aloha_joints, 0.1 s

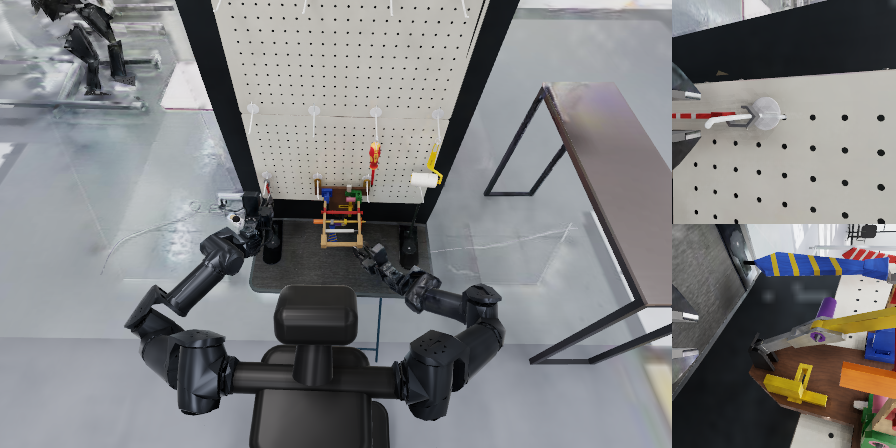R joints -49 -46 95 -83 -53 -21 -13, 540 -113 187, 77 59 -25, 63 -76 16, 20. L joints -30 45 -35 -110 64 27 42, 614 217 365, 96 -3 -28, -3 -100 0, 23. Camera -149 -43 1369, 55 1 -83, 3 -100 1
[-0.520, 0.783, -0.614, -1.913, 1.122, 0.463, 0.726, 0.22, -0.852, -0.805, 1.654, -1.446, -0.924, -0.370, -0.235, 0.19]

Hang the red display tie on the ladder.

[-0.532, 0.766, -0.621, -1.878, 1.106, 0.460, 0.708, 0.22, -0.852, -0.805, 1.654, -1.446, -0.924, -0.370, -0.235, 0.18]
